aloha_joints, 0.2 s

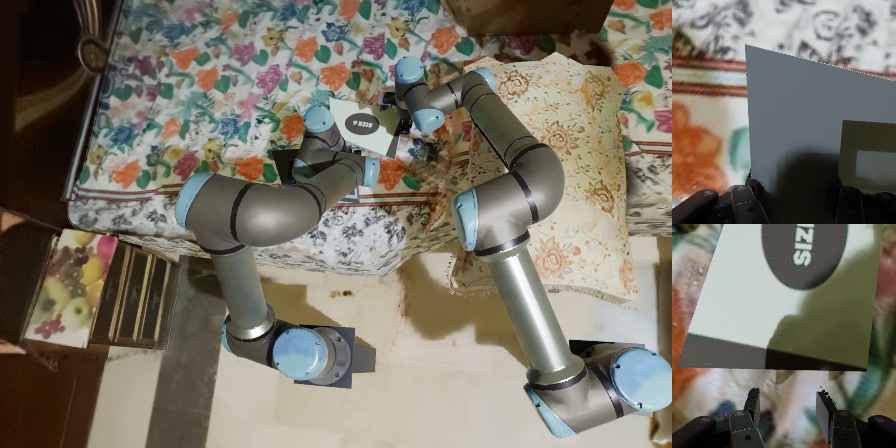R joints 114 -23 44 -115 -84 123, 730 148 46, 2 12 -99, 99 -14 0, 48. L joints 76 -58 109 -142 -91 -18, 581 341 70, -1 0 -100, -7 100 0, 53. Camera -6 -6 1372, 28 26 -92, 7 -97 -25
[1.330, -1.006, 1.907, -2.474, -1.583, -0.307, 0.60, 1.990, -0.400, 0.775, -2.010, -1.471, 2.141, 0.55]

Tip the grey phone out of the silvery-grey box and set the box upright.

[1.443, -1.053, 1.879, -2.434, -1.670, -0.310, 0.14, 1.990, -0.400, 0.775, -2.010, -1.471, 2.141, 0.55]
